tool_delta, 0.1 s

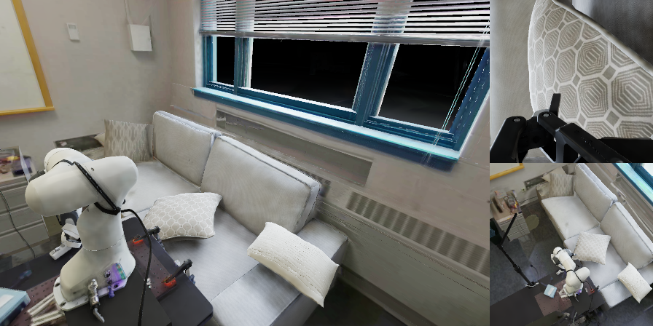R -538 963 1009, 89 23 39, -22 97 -8, 86. Camera 1058, 2 44 90, 100 -5 0

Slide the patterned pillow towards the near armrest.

R494491499503498498501
